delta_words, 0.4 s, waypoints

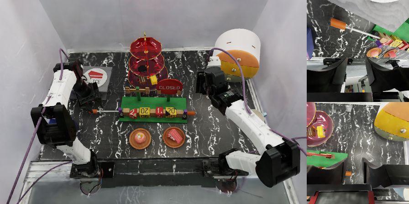R 215 741 532, -3 52 85, 100 0 3, 40. L -288 801 449, 20 98 4, 91 -20 38, 48. Camera 940, -2 86 51, 100 2 0

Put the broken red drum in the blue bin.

R right 122 up 15 away 56 cw 17 tipright 1 close 1 L right 48 up 13 near 23 tipaway 11 cw 43 tipright 2 open 8
